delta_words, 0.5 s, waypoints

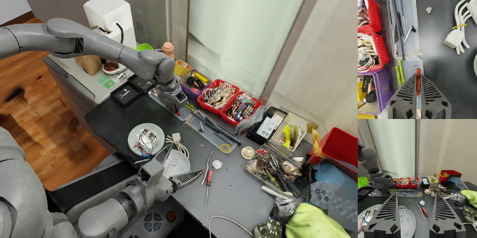R 27 715 331, 63 37 68, 74 -2 -67, 119. L -10 936 682, 13 98 11, -75 17 -64, 10. Camera 955, 1 83 56, 100 -1 0

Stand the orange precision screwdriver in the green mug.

R close 1 L left 1 up 3 away 2 tipaway 0 close 10
